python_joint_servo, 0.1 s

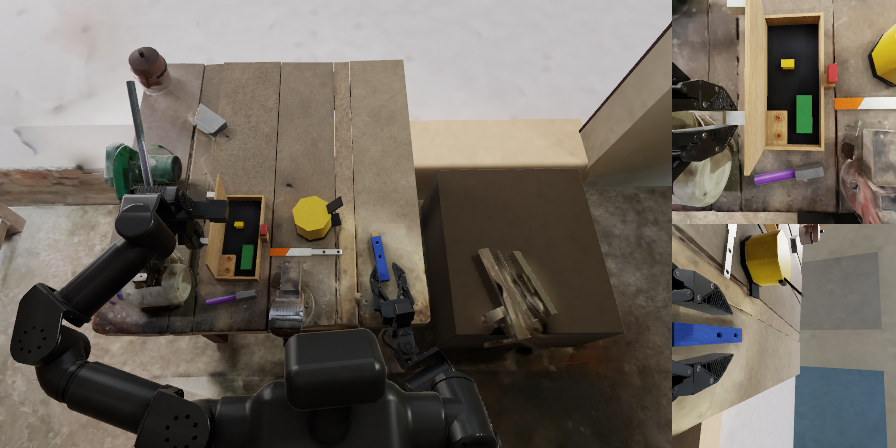R joints 34 -23 16 -130 -10 6 -18, 395 -152 100, 97 14 -21, 14 -99 0, 47. L joints -100 71 -96 -111 4 39 -86, 446 355 198, 1 -2 -100, -100 2 -1, 16. Camera 17 -13 1265, 41 0 -91, -1 -100 0
right.servo_j([0.592, -0.403, 0.281, -2.264, -0.176, 0.098, -0.308])
right.gripper.move(0.047)
left.servo_j([-1.747, 1.244, -1.680, -1.941, 0.067, 0.679, -1.495])
left.gripper.move(0.016)

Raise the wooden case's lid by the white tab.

right.gripper.move(0.046)
left.servo_j([-1.740, 1.260, -1.681, -1.910, 0.075, 0.641, -1.491])
left.gripper.move(0.010)
